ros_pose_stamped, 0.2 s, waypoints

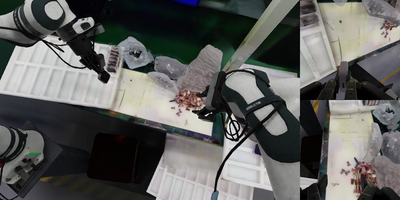R 535 -111 172, -13 54 -83, 95 29 4, 66. L 424 277 164, -12 -59 -80, 24 -79 56, 16. Camera 245 -95 853, 27 20 -94, 58 -81 0
right_pose: {position: {x: 0.5352, y: -0.1109, z: 0.1724}, orientation: {x: -0.563, y: -0.774, z: -0.189, w: 0.220}}
right_gripper: {position: 0.0660}
left_pose: {position: {x: 0.4242, y: 0.2774, z: 0.1641}, orientation: {x: 0.943, y: 0.097, z: -0.095, w: 0.305}}
left_gripper: {position: 0.0157}

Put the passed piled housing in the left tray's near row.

right_pose: {position: {x: 0.5502, y: -0.1804, z: 0.1639}, orientation: {x: -0.529, y: -0.815, z: -0.158, w: 0.176}}
right_gripper: {position: 0.0665}
left_pose: {position: {x: 0.3774, y: 0.3537, z: 0.1571}, orientation: {x: 0.958, y: 0.142, z: -0.103, w: 0.228}}
left_gripper: {position: 0.0002}
